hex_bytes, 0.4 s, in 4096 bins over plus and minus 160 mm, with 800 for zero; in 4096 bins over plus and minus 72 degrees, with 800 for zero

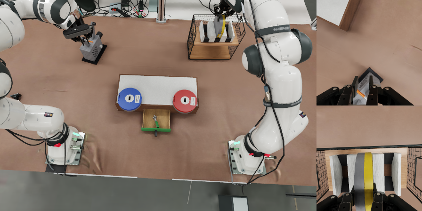R 385 822 923, 1 100 0, 100 -1 -1, 33. L -394 819 736, 0 100 -1, -92 0 -39, 26. Camera 1116, 1 92 40, 100 -1 0

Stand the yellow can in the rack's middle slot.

8067FF80D800800800FFF800800800800800800B62
